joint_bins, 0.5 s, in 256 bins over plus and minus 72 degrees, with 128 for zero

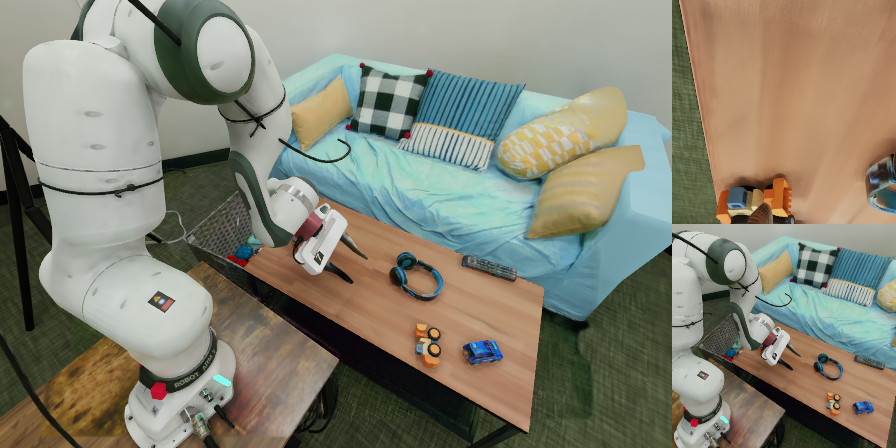R joints 10 22 -8 -144 -88 133 29, 420 -137 132, 16 -75 -64, 98 21 0, 90. Camera 3 -359 820, 56 40 -73, 58 -82 0

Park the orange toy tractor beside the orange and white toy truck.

116 127 117 127 100 141 131 255
